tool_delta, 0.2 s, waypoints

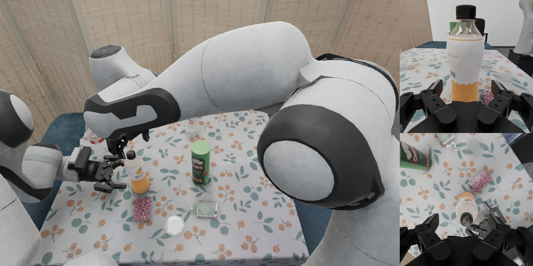R -204 583 508, -1 100 4, -65 2 -76, 85. L -262 744 518, 98 20 1, 1 -1 -100, 85. Camera 832, 0 71 70, 100 0 0

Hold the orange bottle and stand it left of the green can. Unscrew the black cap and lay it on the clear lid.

R473505511498503508501 L508497517502500501501
